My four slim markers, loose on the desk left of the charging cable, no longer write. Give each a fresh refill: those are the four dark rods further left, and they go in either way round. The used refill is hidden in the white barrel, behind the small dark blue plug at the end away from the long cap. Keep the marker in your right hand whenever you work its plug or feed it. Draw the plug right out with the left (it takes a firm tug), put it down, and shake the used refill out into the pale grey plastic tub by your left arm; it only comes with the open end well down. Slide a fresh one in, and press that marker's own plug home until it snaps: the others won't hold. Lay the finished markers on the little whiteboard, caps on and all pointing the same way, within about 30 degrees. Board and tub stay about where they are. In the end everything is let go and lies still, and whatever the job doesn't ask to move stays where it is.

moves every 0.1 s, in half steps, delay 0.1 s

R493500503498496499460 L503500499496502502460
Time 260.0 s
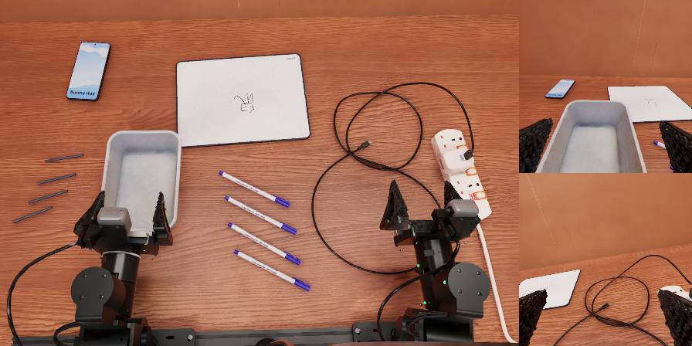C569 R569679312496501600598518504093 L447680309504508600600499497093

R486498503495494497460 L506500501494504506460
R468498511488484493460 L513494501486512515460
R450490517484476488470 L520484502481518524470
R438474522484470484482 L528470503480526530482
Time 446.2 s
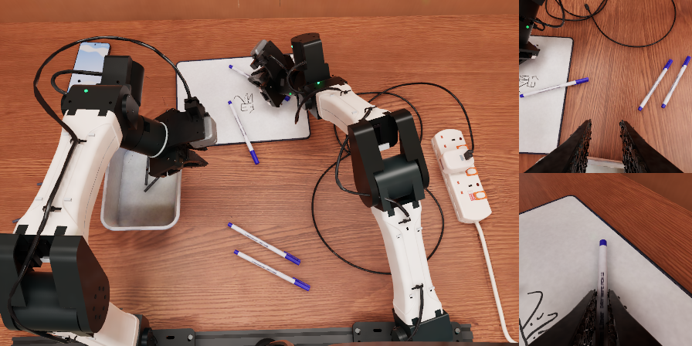C569 R496723392429554545555501584008 L477684326564577505510498400023

R503510495
R500510496
R500510496
R502510497
R502508497
R502508497
R502508497
R502508497
R502508497497500498521
R502508497497500498521
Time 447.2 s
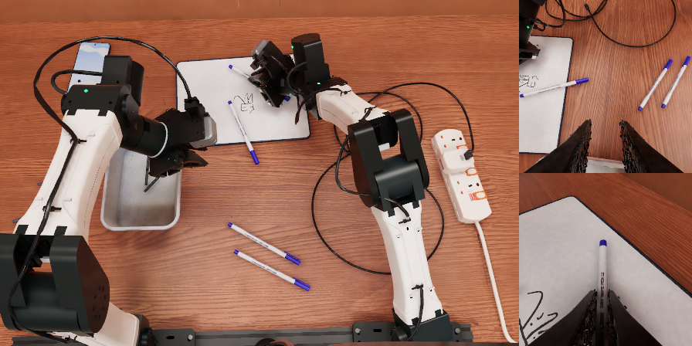C569 R496723392429554545554501584012 L477684326564577505510498400023

R501506498498500499512
R502504501
R503506502
R503506502
R502486501503502499500
R502468501505500499500
R502442501509502501500
R502414501512502503500
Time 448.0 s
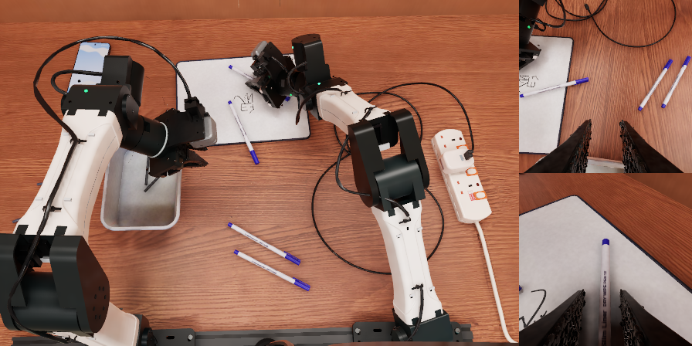C569 R495723391428554544554502584028 L477684326564577505510498400023

R499412497512504503500
R497412498512508503500
R494406483511520504500
R493398473510530503500
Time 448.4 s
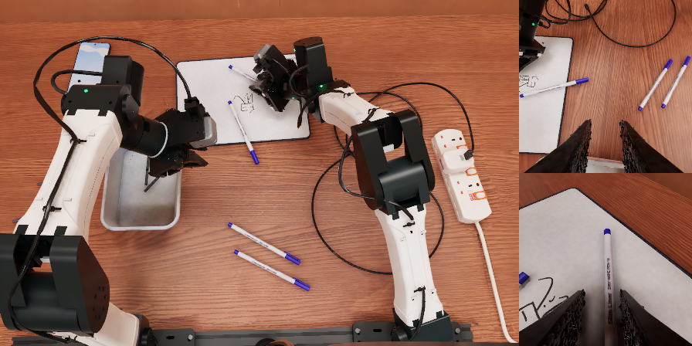C569 R498724388432557546557502582028 L477684326564577505510498400023

R483396458508538502500
R478392454508542502500
R474400454508548502500
R474410461508550502500
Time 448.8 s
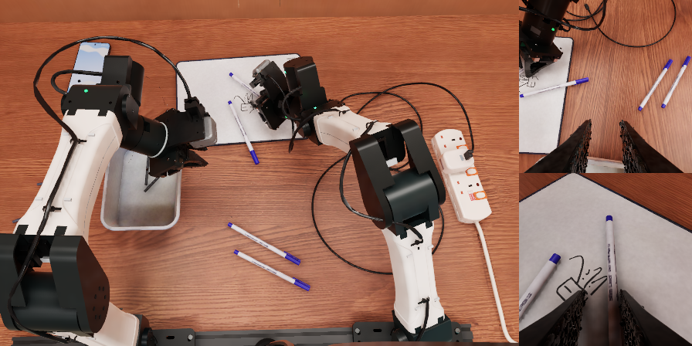C569 R498723376445565553571503571028 L477684326564577505510498400023

R480414486512538507500
R480420490514536508500
R481422493514532508500
R477420491514530508500
